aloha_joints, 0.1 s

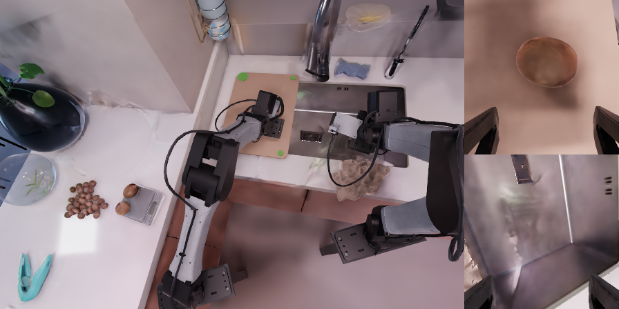R joints -18 85 30 -4 -1 -71, 293 -343 355, 48 -14 -87, 68 -56 47, 66. L joints -39 150 106 -18 -2 -3, 459 -110 267, 40 -27 -88, -58 -81 -1, 68. Camera 3 -1 1080, 43 6 -90, -25 -95 -19
[-0.675, 2.612, 1.858, -0.312, -0.033, -0.046, 0.69, -0.309, 1.490, 0.517, -0.075, -0.010, -1.236, 0.67]

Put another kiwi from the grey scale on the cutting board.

[-0.624, 2.349, 1.634, -0.293, -0.027, -0.032, 0.70, -0.309, 1.490, 0.517, -0.075, -0.010, -1.236, 0.67]
